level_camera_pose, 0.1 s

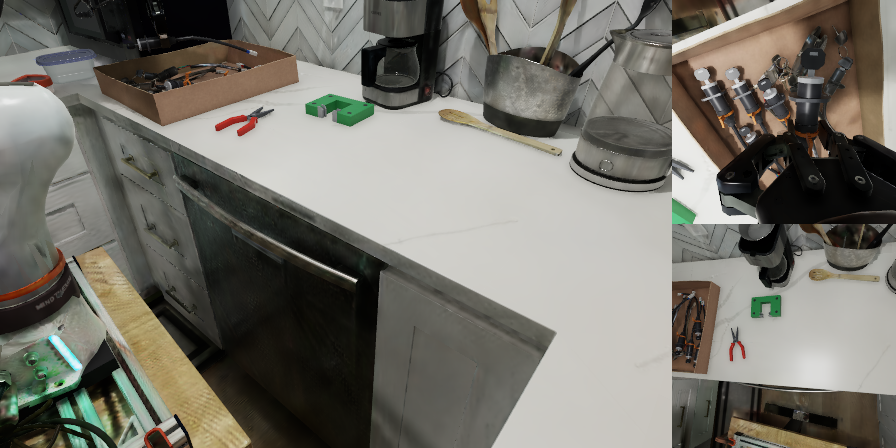R -451 246 1178, -3 99 17, -42 -16 89, 32. Camera 392, -1 58 81, 100 2 0
R387561544497599517458484589032

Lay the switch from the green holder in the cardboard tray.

R380561548490598517435481574000
